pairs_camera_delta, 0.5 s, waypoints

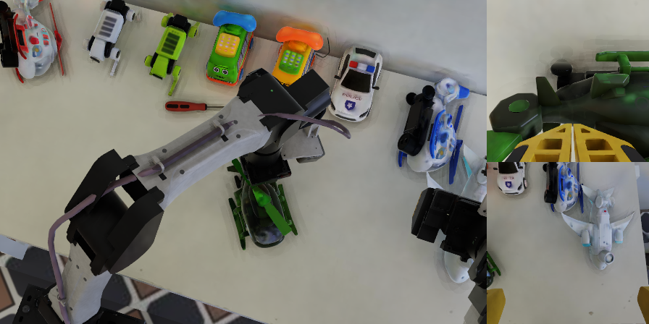R 285 71 749, 14 -18 97, 95 30 -8, 94. L 25 9 1006, -5 33 94, 29 91 -31, 0. Camera 1061, 0 -30 -95

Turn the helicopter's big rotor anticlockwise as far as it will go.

R: position x=+0 y=+0 z=+0 | L: position x=-59 y=+43 z=-24 rotation rx=+1.2 ry=+1.7 rz=+0.1
